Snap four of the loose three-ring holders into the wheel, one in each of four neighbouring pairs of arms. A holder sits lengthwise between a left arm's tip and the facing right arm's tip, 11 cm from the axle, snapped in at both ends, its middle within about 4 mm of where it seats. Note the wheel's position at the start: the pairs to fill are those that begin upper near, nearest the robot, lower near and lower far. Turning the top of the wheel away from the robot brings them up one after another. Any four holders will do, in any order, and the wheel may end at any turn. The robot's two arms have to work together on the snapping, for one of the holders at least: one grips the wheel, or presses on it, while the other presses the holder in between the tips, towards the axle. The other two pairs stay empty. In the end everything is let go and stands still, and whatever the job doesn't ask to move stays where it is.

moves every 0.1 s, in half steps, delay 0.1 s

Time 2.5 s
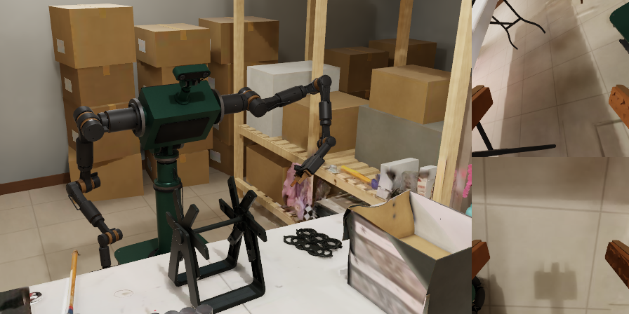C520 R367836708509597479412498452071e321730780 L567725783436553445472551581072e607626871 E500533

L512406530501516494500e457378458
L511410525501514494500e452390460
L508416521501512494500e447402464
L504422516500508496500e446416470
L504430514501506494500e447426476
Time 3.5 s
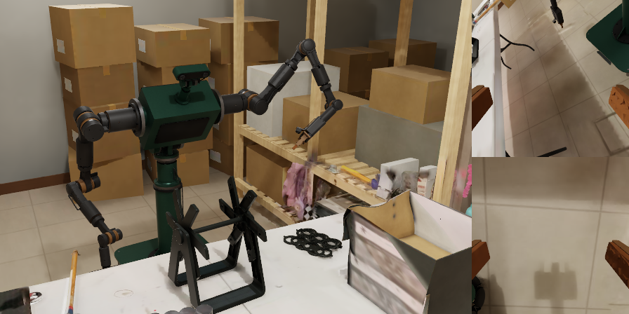C520 R367836708509597479412498452071e321730780 L567685793429556458492553585072e584582856 E500533

L503496499e494496499
L504500498
L504500498
L504500500
L505500499
L505500499
L505500499
L504500498
L504500498
L505500499
L504500500
L504500500
hold
R491494492499504497500e491498499
R471474467493516489500e463488499
R446444431485530477500e432474497
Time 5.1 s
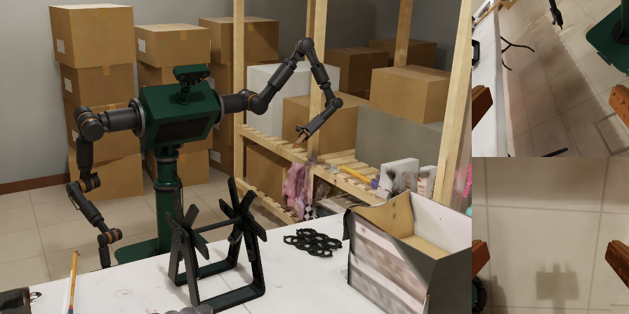C520 R367834706511597478411500455071e318728780 L567684794429556458492553584072e583581855 E500533

R421404398480540467500e402458493
R412356369474546457500e380438487
R418300352470544445500e365416481
R444244348466536436500e361394471
R478198364467528430500e368378459
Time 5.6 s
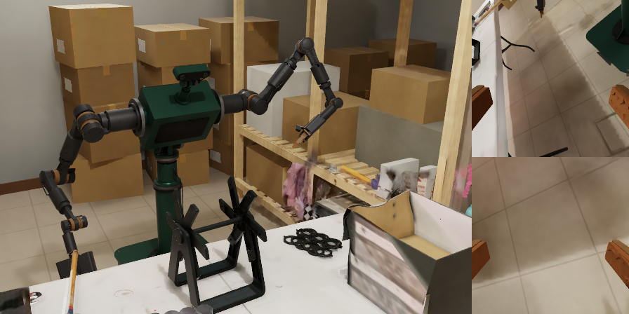C520 R350802677532582452405530487071e294716777 L567684794429556458492553584072e583581855 E500533

R527168400474514422500e382364449
R568160440480498421500e400358436
R598176488490486422500e421360430
R616210531503476428500e443370427
R617250558510470436500e462384427
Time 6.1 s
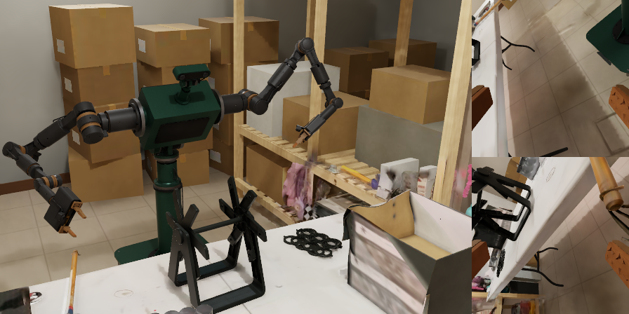C520 R364705655574524437458590486071e264678762 L567684794429556458492553584072e583581855 E500533

R599306568512470449500e478404436
R574360560512476463500e488430449
R542426539509486480500e497460470
R517474515504494493500e500488488
R503496502
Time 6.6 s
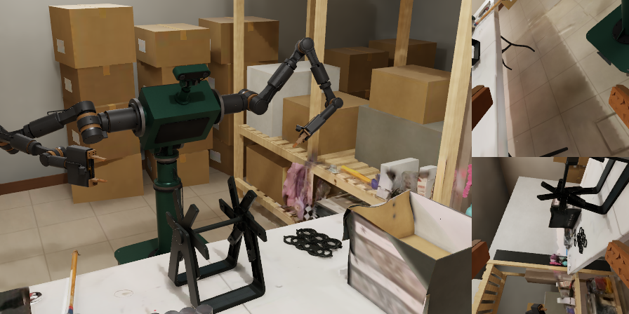C520 R384665669589498454497600491071e259658749 L567684794429556458492553584072e583581855 E500533

hold
hold
hold
Re501510503 B504498499
Re501510503 B509496498
B513494497
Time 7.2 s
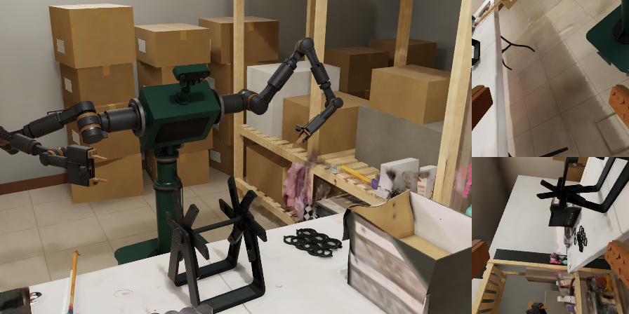C520 R385664669589498455497600491071e259658748 L567684793429556458492553584072e583581855 E500533

B517492496
B518492496
B518492496
B518492496
B518492496
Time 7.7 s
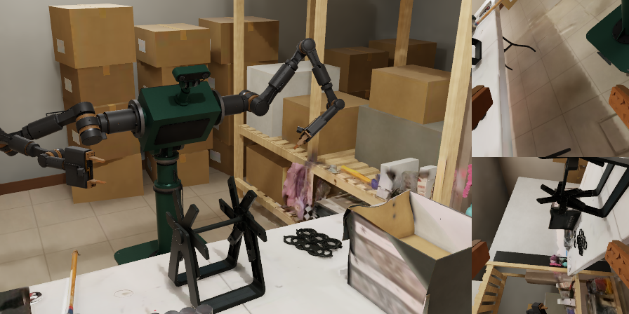C520 R384664664589498454497600491071e259659744 L567684787429556458493553584072e583581848 E500533

B518491496
B518491496
B518491496
B518492496
B518492496
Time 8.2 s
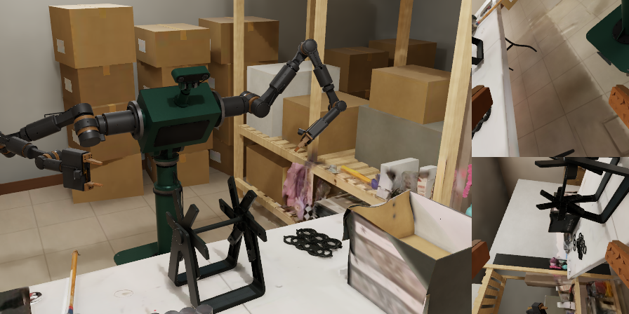C520 R383664658588498453497600491071e258659740 L567684779428556459494553585072e584581841 E500533

B518492496
B518492496
B518491496
B518491496
B518491496
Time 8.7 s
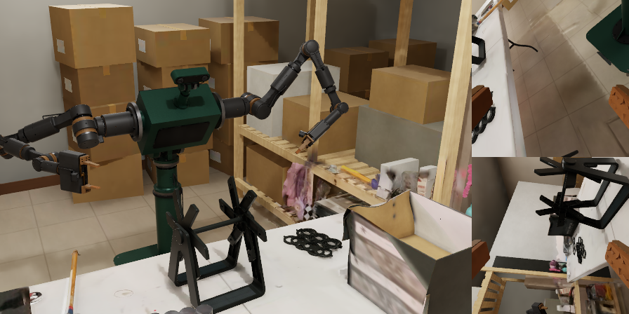C520 R382664652588498453497600491071e258659735 L568684772428556460494553585072e585581833 E500533

B518492496
B518492495
B518492496
B518492496
B518492496
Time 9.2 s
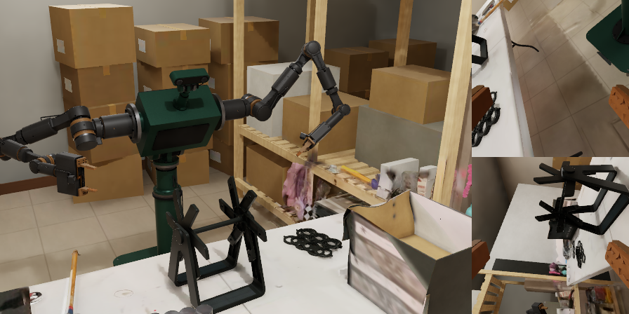C520 R381664647588498452497600491071e258659730 L568684764428556460495553585072e586581825 E500533

B518492496
B518491496
B518491496
B518491496
B518492496
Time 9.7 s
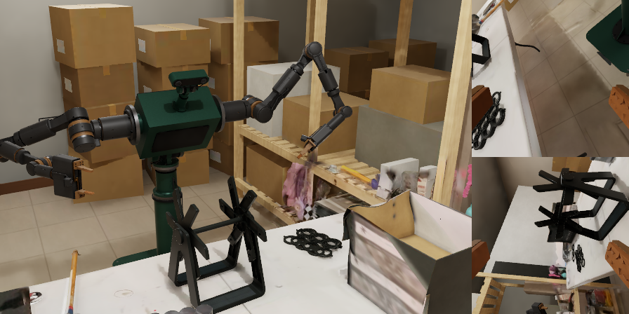C520 R380664641587498451497600491071e258659726 L567684756427556461496553585072e586581817 E500533

B518492496
B518492496
B518492496
B518492496
B518492496
